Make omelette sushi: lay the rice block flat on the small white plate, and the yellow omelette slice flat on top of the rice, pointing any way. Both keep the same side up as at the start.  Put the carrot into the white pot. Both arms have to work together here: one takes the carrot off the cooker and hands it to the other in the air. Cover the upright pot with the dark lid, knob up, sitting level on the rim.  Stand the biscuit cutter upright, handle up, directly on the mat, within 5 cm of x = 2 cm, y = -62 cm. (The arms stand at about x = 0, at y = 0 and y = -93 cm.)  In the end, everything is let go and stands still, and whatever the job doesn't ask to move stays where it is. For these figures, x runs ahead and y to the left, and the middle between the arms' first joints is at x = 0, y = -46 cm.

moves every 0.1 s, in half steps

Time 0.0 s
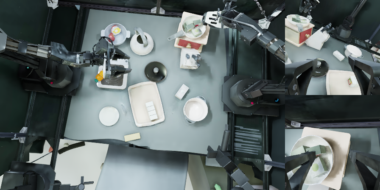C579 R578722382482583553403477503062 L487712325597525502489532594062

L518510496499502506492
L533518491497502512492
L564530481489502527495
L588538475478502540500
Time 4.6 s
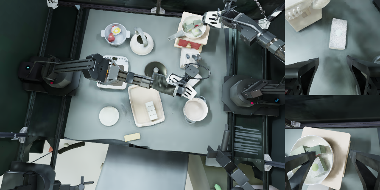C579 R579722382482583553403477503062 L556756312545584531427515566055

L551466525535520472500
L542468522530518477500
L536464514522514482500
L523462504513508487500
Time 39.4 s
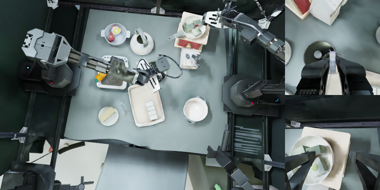C579 R579722382482583553403477503062 L521734318550582527455498589008

L624500475498502496493
L624500477498502496493
L616506476
L609510481
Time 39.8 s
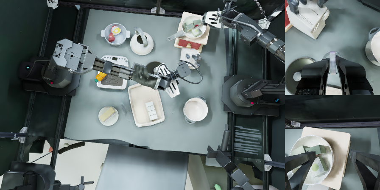C579 R579722382482583553403477503062 L539737314550582526456498590008

L577512486
L549512491
L528498497
L516486498
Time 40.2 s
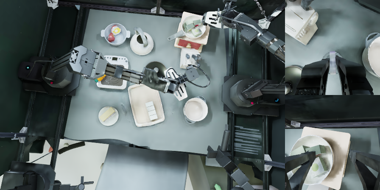C579 R579722382482583553403477503062 L549744312550583526456498590008

L510476501497500494493
L508474501499500494493
L510472501499500494493
L510472501499500494493
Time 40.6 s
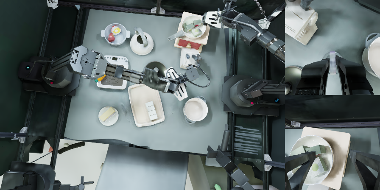C579 R579722382482583553403477503062 L549744312550583526456498590008

L508474501499500494493
L508474499499500494493
L508474501499500494493
L508474499497500494493
L508474501499500494493
L508474501499500494493
L508474503499500494493
L508474501499500492493
L508474503499500494493
L508474499497500494493
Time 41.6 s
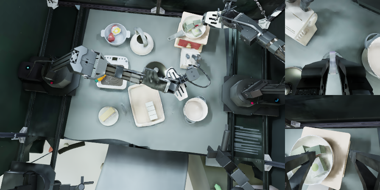C579 R579722382482583553403477503062 L549744312550583526457498590008

L506476501497498494493
L508474501499498494493
L506474501499500494493
L508474501499500494493
L506476501497500494493
L506476501497498494493
L508474501499500494493
L508474501499500494493
L506476499499500494493
L506482501499498494493
L506488499499500494493
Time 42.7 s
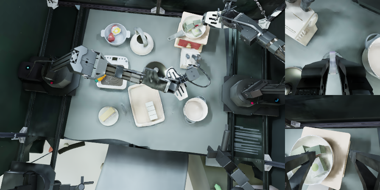C579 R579722382482583553403477503062 L549744312550582526457498590008

L506488499
L504492502
L500500502
L500498502
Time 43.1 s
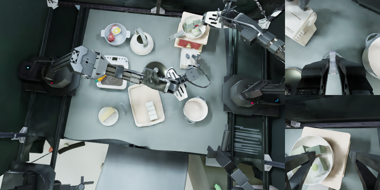C579 R579722382482583553403477503062 L550745312551582526457498590008

L502498502
L500500502
L502500504
L500502504
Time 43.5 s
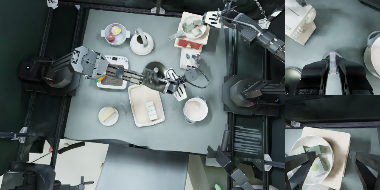C579 R579722382482583553403477503062 L549748312551582526457498590008

L501502506
L500498504
L500498504
L500500500500500500493
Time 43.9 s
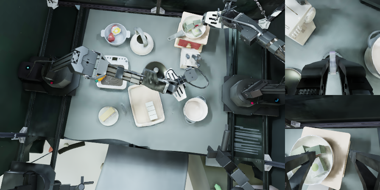C579 R579722382482583553403477503062 L550748312552582526457498590008

L500500500
L502494500
L500494498
L500492500
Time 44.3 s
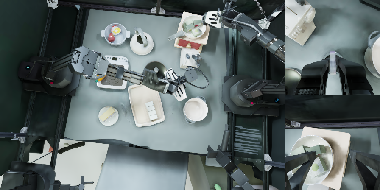C579 R579722382482583553403477503062 L550748312551582526457498590008

L500488498
L500490500
L500490498500500498529
L500490498500500498529
L502488498498500496521
L502488498
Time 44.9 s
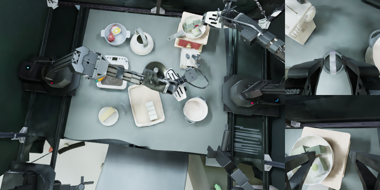C579 R579722382482583553403477503062 L549749312551582526457498590035

L502486498
L500486500
L502486500
L502462500
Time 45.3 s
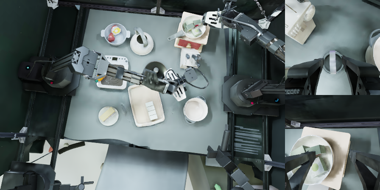C579 R579722382482583553403477503062 L549749312551582526458498591035

L502442500
L488400501
L476362502499500492500
L436368507497496492526
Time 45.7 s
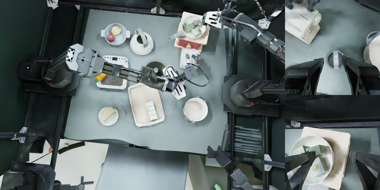C579 R579722382482583553403477503062 L545739313549583526457497590041

L399398511495494494526
L374438511494490499515
L368462510492488501500
L364482506492486503500
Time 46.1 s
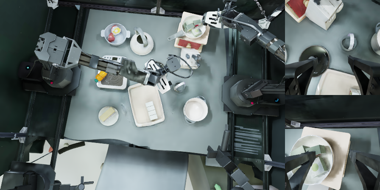C579 R579722382482583553403477503062 L527731316546584527451498587061

L364490508492484505500
L364494506492484505500
L362498508490484505500
L362502508491486507500
